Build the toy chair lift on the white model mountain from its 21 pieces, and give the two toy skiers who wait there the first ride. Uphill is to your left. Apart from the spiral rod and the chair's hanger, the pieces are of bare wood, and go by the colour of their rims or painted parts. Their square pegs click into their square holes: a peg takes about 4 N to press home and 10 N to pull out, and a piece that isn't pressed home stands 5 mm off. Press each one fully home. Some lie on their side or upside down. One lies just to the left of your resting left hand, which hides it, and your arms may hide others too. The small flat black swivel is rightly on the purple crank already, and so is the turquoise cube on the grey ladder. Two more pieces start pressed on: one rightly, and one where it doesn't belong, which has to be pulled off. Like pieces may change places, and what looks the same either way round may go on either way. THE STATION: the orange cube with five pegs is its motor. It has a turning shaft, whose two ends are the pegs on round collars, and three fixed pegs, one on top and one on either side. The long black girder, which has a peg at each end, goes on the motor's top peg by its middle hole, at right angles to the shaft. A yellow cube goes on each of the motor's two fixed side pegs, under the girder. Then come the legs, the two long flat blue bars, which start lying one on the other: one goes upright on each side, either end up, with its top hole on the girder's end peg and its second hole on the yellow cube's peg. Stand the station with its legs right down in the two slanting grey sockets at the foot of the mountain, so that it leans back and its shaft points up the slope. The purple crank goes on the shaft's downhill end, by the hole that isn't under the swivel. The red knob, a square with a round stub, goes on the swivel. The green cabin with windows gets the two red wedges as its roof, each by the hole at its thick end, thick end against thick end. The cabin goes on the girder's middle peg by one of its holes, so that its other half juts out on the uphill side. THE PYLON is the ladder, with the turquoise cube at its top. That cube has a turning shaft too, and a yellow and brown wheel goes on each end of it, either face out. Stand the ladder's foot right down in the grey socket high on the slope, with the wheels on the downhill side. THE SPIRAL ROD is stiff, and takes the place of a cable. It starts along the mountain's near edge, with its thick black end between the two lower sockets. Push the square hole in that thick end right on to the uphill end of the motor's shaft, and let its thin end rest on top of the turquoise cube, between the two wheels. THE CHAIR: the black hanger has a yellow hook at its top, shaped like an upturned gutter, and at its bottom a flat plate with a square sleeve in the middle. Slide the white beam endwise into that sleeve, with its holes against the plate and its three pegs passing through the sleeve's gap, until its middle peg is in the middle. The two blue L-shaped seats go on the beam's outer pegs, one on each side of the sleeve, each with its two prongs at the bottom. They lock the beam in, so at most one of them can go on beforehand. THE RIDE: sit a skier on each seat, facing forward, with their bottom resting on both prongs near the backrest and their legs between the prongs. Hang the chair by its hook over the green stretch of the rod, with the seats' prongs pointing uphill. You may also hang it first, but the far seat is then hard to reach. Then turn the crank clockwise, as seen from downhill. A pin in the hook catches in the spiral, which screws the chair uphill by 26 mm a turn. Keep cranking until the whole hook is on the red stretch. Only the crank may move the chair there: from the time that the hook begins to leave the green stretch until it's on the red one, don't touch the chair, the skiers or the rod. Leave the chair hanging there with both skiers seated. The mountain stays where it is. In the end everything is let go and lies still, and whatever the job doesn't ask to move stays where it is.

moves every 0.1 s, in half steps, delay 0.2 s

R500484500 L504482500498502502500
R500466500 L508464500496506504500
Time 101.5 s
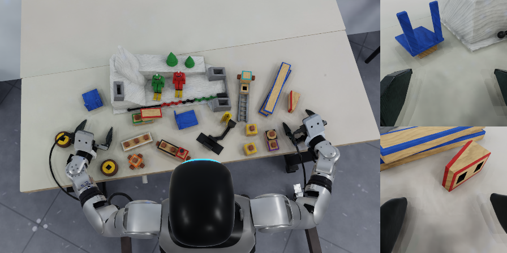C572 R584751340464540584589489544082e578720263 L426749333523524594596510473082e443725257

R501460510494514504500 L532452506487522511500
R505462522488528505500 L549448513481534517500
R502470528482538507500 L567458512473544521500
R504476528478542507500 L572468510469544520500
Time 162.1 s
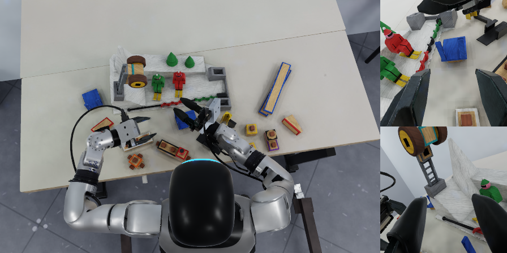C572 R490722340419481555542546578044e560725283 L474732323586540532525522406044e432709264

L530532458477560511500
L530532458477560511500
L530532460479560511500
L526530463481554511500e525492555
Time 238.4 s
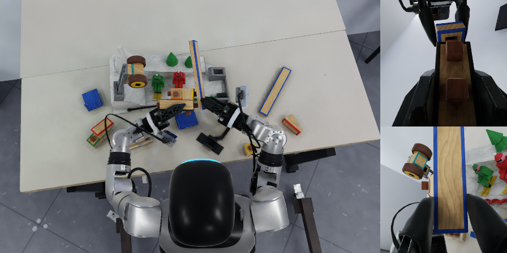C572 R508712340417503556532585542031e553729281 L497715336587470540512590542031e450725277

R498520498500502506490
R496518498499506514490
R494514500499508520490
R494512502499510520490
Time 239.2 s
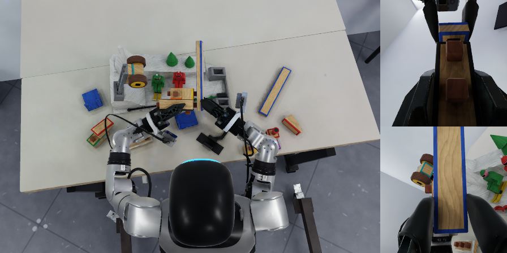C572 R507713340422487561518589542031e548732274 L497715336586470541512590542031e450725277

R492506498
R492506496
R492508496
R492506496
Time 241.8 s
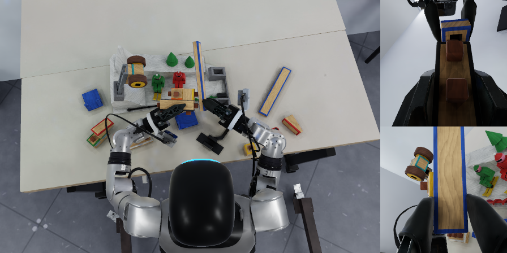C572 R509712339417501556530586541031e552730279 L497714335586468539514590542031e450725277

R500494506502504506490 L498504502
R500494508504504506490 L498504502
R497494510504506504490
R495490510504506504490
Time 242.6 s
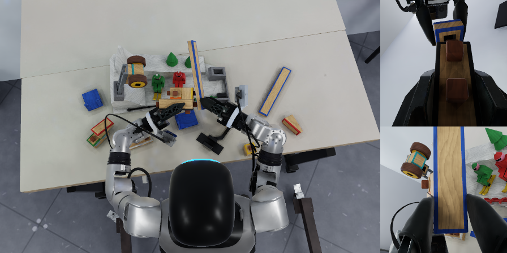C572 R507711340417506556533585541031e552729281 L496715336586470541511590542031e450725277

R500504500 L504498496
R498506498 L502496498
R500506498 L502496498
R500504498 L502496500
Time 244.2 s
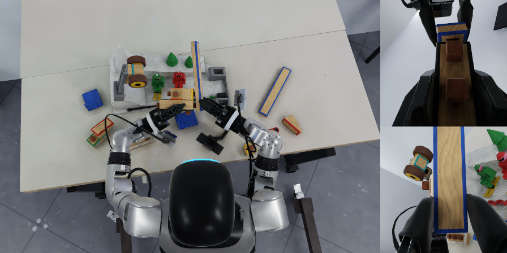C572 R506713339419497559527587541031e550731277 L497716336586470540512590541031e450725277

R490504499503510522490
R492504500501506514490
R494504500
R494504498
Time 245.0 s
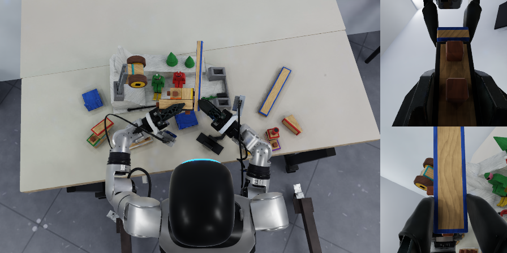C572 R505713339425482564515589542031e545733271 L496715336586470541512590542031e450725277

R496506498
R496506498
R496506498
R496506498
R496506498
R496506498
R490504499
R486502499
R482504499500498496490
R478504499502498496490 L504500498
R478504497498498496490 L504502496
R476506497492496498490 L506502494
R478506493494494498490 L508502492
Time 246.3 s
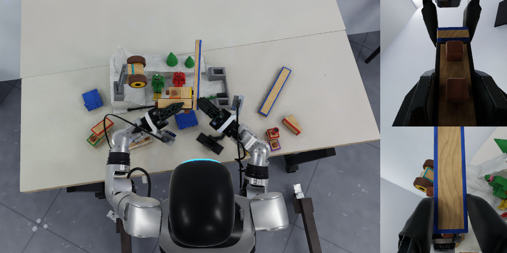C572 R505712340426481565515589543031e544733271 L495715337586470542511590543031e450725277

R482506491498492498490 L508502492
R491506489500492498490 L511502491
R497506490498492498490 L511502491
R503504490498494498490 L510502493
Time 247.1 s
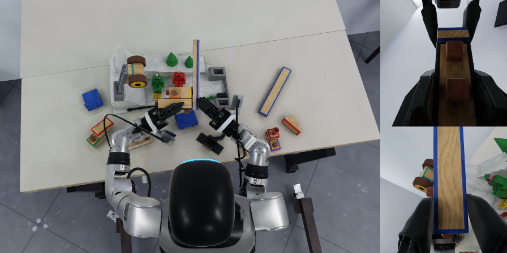C572 R504712340425482564516589542031e544733272 L496715337586470542511590542031e450725277

R506502496 L502502498
R504504498
R502504498
R500504498
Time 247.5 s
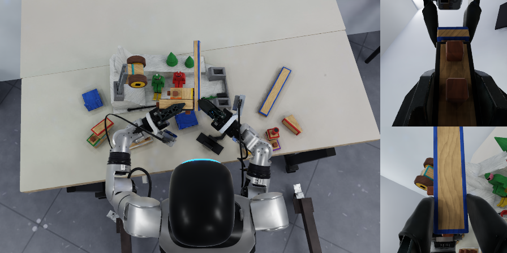C572 R505712340425482563515589543031e545733272 L497715336586469541512590542031e450725277

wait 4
R490500501498498502490
R480498503498496504490
R470500502502490502490
R462500502508486502490
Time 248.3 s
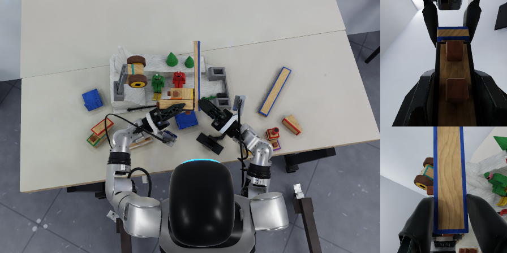C572 R505713340424483563515590542031e545733272 L496715336586470541512590542031e450725277

R464500500506486500490 L504502498
R466500496504488498490 L506502494
R472500493494490498490 L511500491
R474502491486492499490 L513500491498506498490
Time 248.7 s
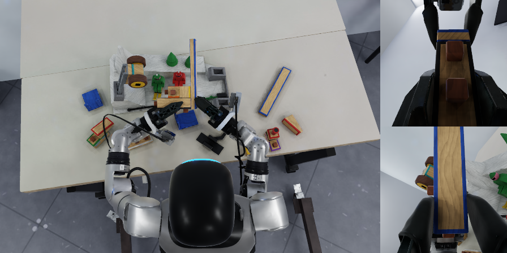C572 R503713341423480560511589544031e545732274 L495715337585470543510590543031e450725277

R478502491488492499490 L513502489498508498490
R479498489496492500490 L515500489498508498490
R491496489502496498490 L515498489500508498490
R499496488504500498490 L515498489500508500490
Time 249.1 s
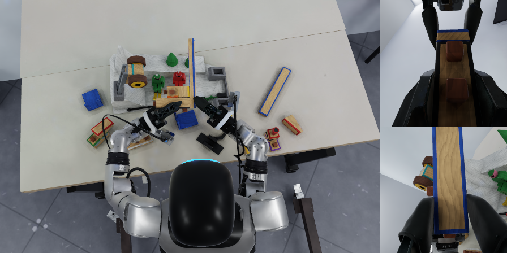C572 R502713342423483561511591540031e544732274 L494715338585470544510590542031e450725277

R505496488506502498490 L515498489500508500490
R504496492 L512498493
R506496494504504498490 L510498495
R510496497 L508500496
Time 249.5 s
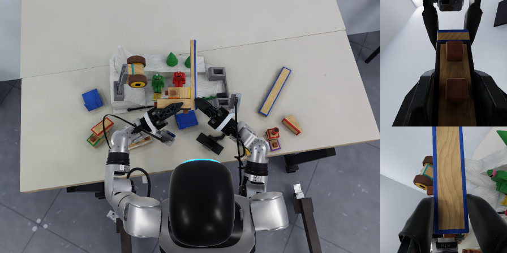C572 R503713340423482562512591541031e544732273 L495715337586470542511590542031e450725277

R512496497502506498490 L506500496
R514496499502508498490 L504500498
R512496501502506498490
R508498502
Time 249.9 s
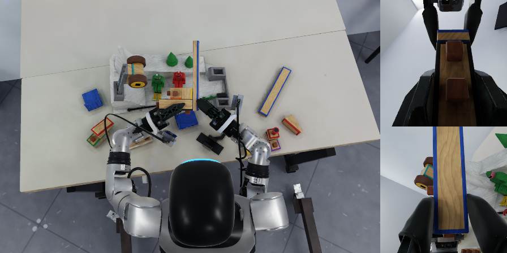C572 R505713339425482563513590541031e545733272 L497715336587470540512590542031e450725277

R506498504
R506498504
R506498504
R506498504
R506498504
R504498504
R504498504
R504498502
R504498502
R504498502
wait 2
L498502502500498500515
L498502502500498500515
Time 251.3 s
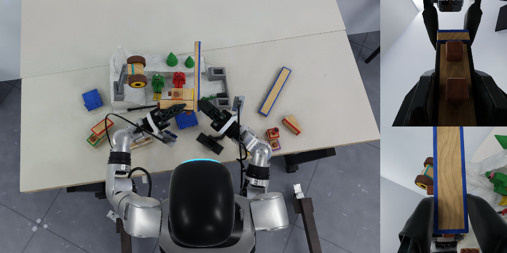C572 R505712339425482563514590542031e545733271 L497715336587470539513590542031e450725277

L498500502500498500511
R498494498
R498494498
R498494498
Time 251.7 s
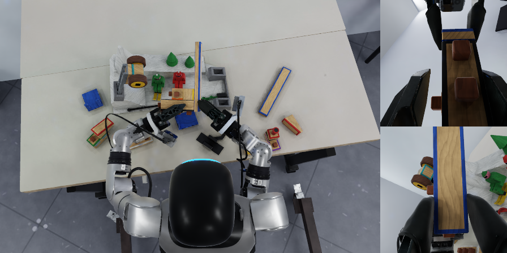C572 R505713339425484564516590541031e545733271 L497715336587469539513590542044e450725277

R498494500
R500496500
hold
R501486510510498499490
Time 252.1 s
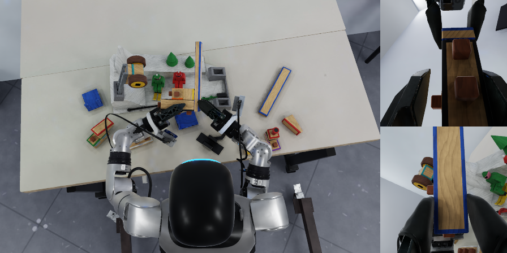C572 R505713339425484564516590541031e545733272 L497715336586469540513590542044e450725277

R505478522520498493490
R508470538533498486490 L502504498
R511470549537498482490 L502504496
R513466553545496476490 L502502498
R515464555553496475490 L502502498
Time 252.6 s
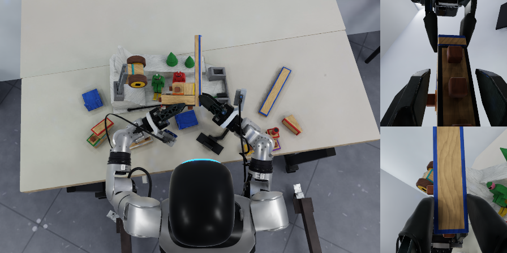C572 R506709343422479559518583553031e548731277 L497715336586469540512590542044e450725277

R518472541558494471490
R521482527560492469490
R520492505560490467490
R520496495562490467490
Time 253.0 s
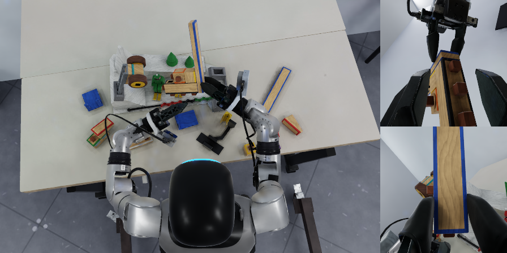C572 R508703350415474546524559577031e555725287 L497715336586469540512590542044e450725277

R521498487564488467490 L490504493
R521498485564488467490 L479506489500502500500
R521498483564488467490 L469510484
R521498481564490467490 L467510486
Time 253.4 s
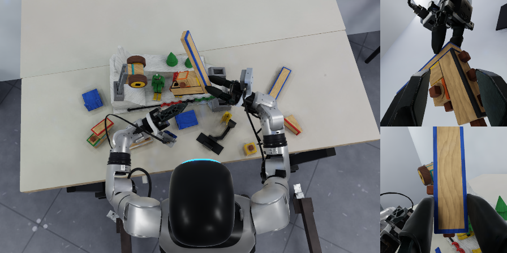C572 R511704347406478527522521595031e560720290 L496715335587469539513590542044e449725276

R523498481564490467490 L453518483
R523500481564490467490 L443522479
R523498481566488467490 L424516470501502516500
R523500483566488467490 L414504461502506530500
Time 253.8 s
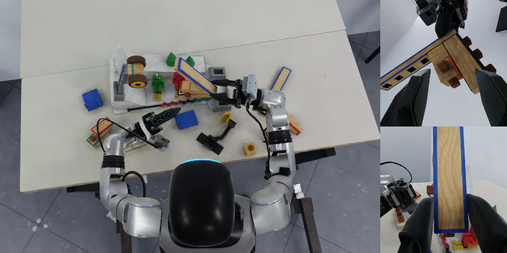C572 R513705343402487513514488598031e563718291 L490717332587469538514590542044e446723274

R525500483564490467490 L424488460503510548500
R525500483564490467490e528470505 L442478461503514554500
R523498483564490467490e532466506 L466468462505516558485
R521496483564488469490 L478470465505516560485
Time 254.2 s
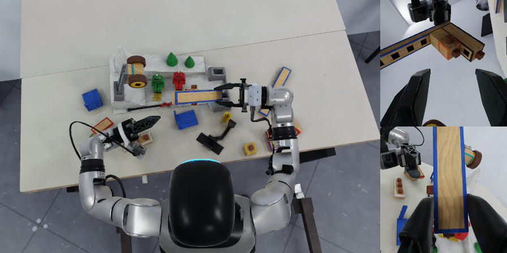C572 R516706338400504500498453588031e565715293 L477718326593487534497590543044e437715270

R517494481564486473490 L500468466505516560491
R519496483566486471490 L512466467505516560500
R513496481566486471490e528470498 L528468469503514554500e488428503
R507494480566486471490e532466494 L534472472503512550500e492428508
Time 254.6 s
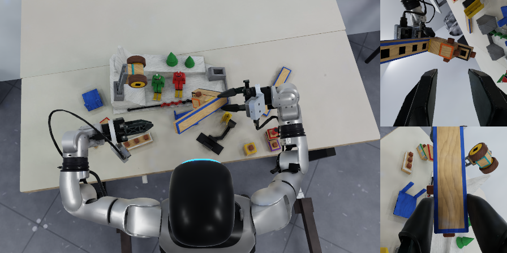C572 R519708333403524494478428566031e569711293 L474713319595522524469583547030e431702270

R479496475551486477490 L543480474500510542500
R451496471539484484490 L549486477496510538500
R449492481522492493490 L549490479494508534500
R458492492512498499490e502488504 L545494480492506534500
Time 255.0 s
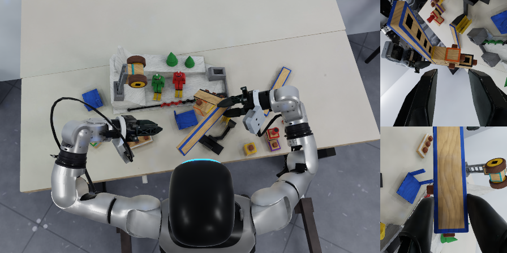C572 R517710327410543494457416534031e573707292 L482706315584552518448565556030e430690273

R464488500506502502490e504486506 L547498482490504530500
R466492500504502502490 L553498487491502528500
R476488503 L534504492491500516500
R492486508504504504490 L514506497492498506500
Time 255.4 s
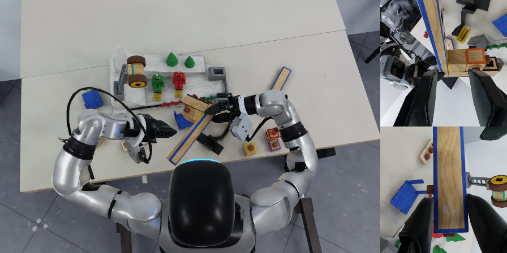C572 R510711324412546492454417530031e573706293 L490703313574566515440553560030e432684278

R501484514506504504490 L498506504494494500500
R503482514506504504490 L500498506
R503482514506506504490 L500496506
R503482512506506504490 L500496506
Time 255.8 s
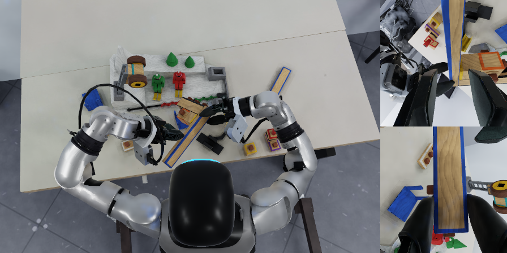C572 R508711323412546491453417530031e572707293 L493705311570571511438552558030e434682281

R501484512506504504490 L500496506
R502490508 L500496504
R502494506 L500496504
hold
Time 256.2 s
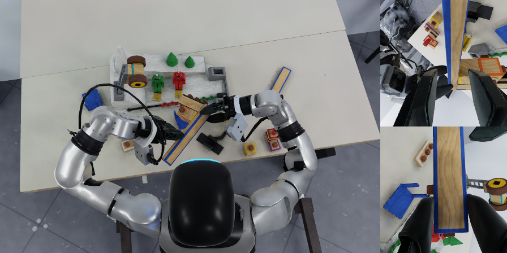C572 R508710325411545493455416529031e572706293 L493704311570570512437553557030e434682281

hold
hold
hold
L512512503500496500500
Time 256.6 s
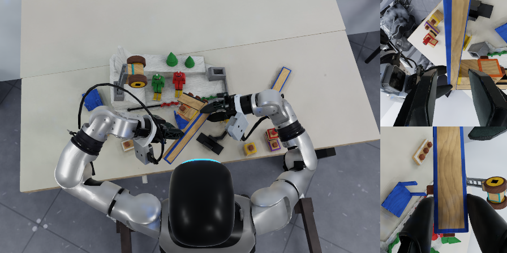C572 R508709325411545494455415529031e572706294 L493704312570570512437553557030e434682281

L522524505500492500500
L522524503500494500500
L518524505
L516520505
L516522505500498502500
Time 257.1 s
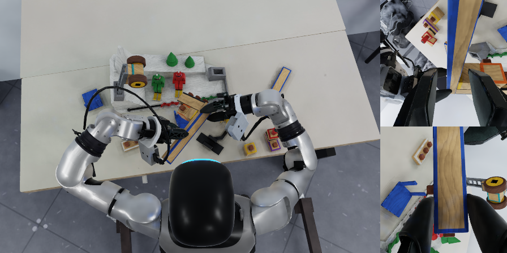C572 R508709325411545494455415529031e572706294 L496707312571569514436554555030e434684282

L514520503
L508516500
L508514500
L508514502
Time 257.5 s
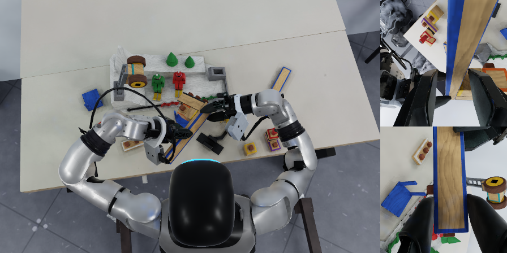C572 R508709325411545494455415529031e572706294 L499709313571569515435554554030e435685284

L512516503
L510514501
L506510500
L500508500
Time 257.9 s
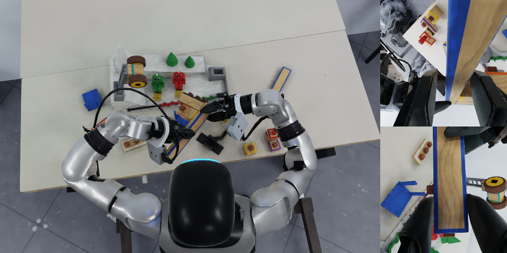C572 R508709325411545494455415529031e572706294 L500711314571569515435554553030e435686285

L500506498
L498506498
L500504498500500500475
L498504498500500500475
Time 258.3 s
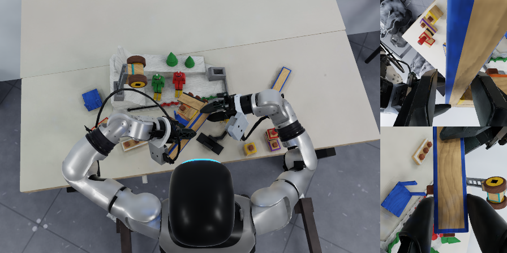C572 R508709325411545494455415529031e572706294 L501712314570569515435554553030e436687285

L500502500500500500488
L500500500500500500491
L500500500500500500491
L500500498500502500491
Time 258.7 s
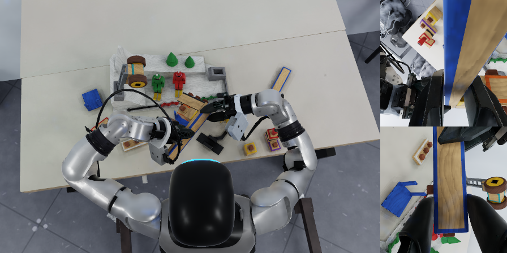C572 R508709325411545494455415529031e572706294 L501712314570569515435554553015e435687285

hold
hold
hold
hold
R500500500500502500515
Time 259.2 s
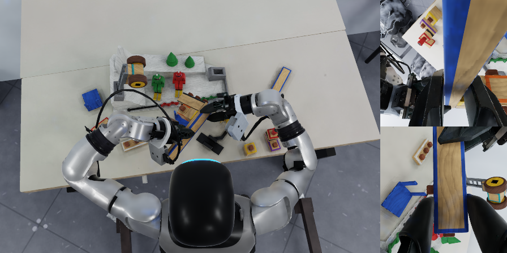C572 R508709325411545494455415529031e572706294 L501712314570569515435554554015e435687285

R500500500500502500515
R500502500500500500511
R504506500
R504508500
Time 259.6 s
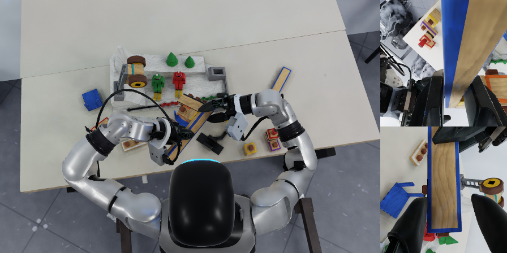C572 R508708325410544494457414528044e572706294 L501712313570570514436554554015e435687285

R502504498
hold
hold
hold
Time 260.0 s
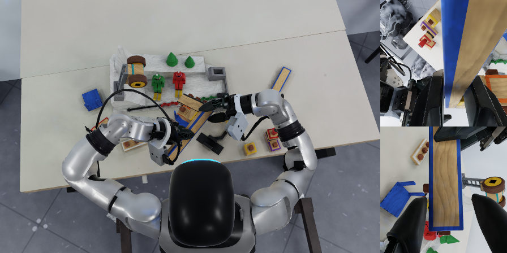C572 R508709325411544494456415529044e572706294 L501712313570570514436554554015e435687285

R520492501
R538480504
R551488487502500494500
R552502465507500486500
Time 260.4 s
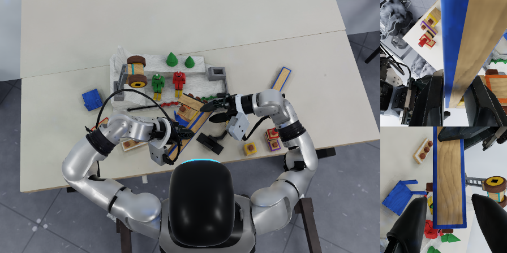C572 R510709325411546494455416528044e573705293 L501712313570570514436554554015e435687285

R549536437516496467500e559470441
R542556420524494455500e558466431
R540572422529492445500
R540574428529488445500
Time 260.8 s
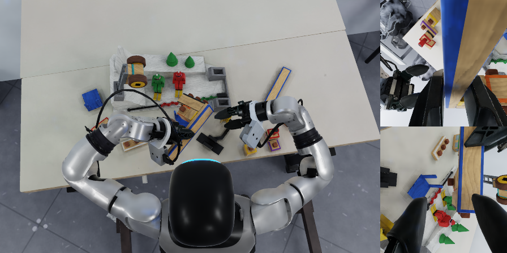C572 R522714317421561498440423523044e581701284 L501712313570570514436554554015e435687285

R547568448531486446500
R552568461531486444500
R555560479533484444500
R559558489533480444500
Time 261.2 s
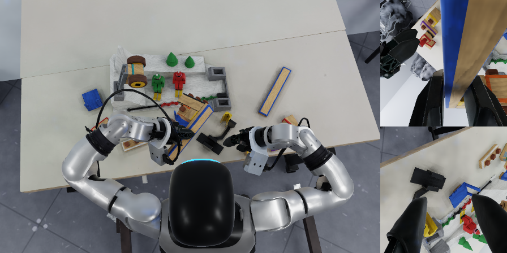C572 R529726306442581503419442509044e587697275 L501712313570570514436554554015e435687285

R562552503531478446500
R564550509529476443500
R559544523525476447500
R554538535523474449500
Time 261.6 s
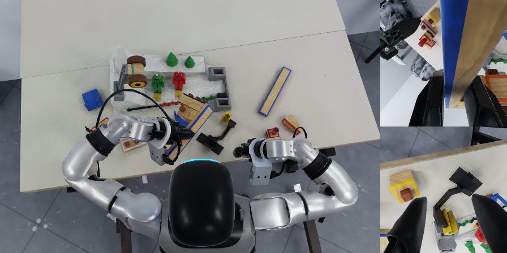C572 R538735305469594515405471489044e588696273 L501712313570570514436554554015e435687285

R535528526512482467500e495494520
R522520509503492482500e500490508
R510512497498500494500
R504508496
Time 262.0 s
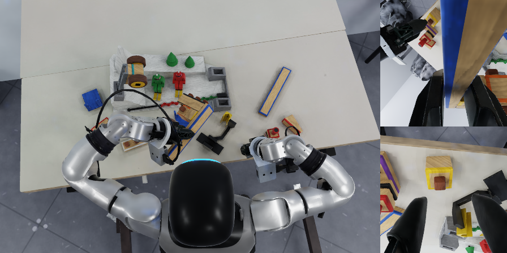C572 R546739310490596525404497474044e587696276 L501712313570570514436554554015e435687285

R504506496
R504504498
hold
hold
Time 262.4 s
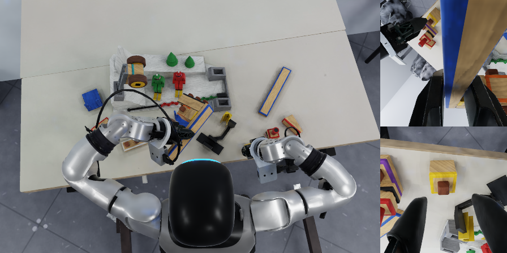C572 R546740309491597524404498474044e587695276 L501712313570570514436554554015e435687285

hold
R502520504
R504534506500500498500
R504530506
R504526506
R502524506
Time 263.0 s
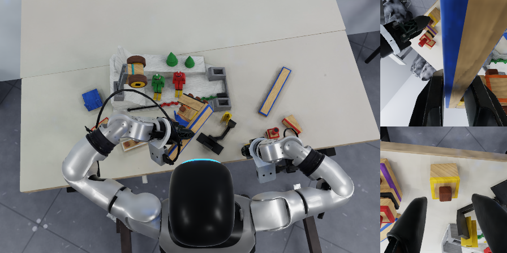C572 R547744310492597524403498475044e587698276 L501712313570570514436554554015e435687285

R500526506
R502522504
R500514502
R498514502
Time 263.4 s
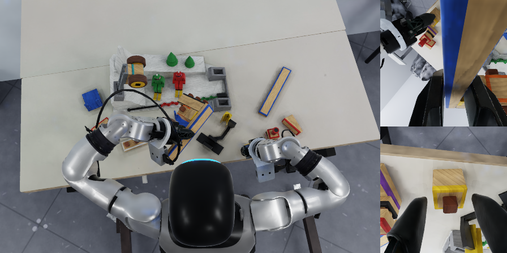C572 R547748311493597525403499475044e586701276 L501712313570570514436554554015e435687285

R498514502
R496518504
R498514504
R498510500
